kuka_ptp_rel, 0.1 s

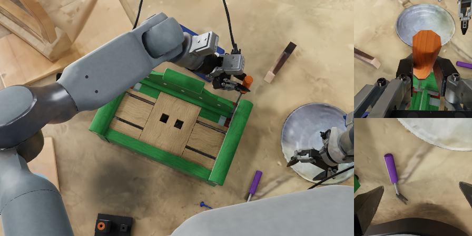R joints -26 11 -65 98 143 -31 22, 171 -336 123, -15 37 -92, -57 -79 -22, 92. L joints -6 -73 63 -72 -40 10 52, 407 -194 317, -28 -71 -65, -93 37 0, 22. Camera 109 56 1221, 26 -5 -96, -20 -98 0

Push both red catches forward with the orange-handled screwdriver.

R: GRIP(92.3)
L: PTP_REL {A1 0.43, A2 -0.27, A3 0.12, A4 0.29, A5 0.24, A6 -0.25, A7 -0.30}
L: GRIP(8.3)
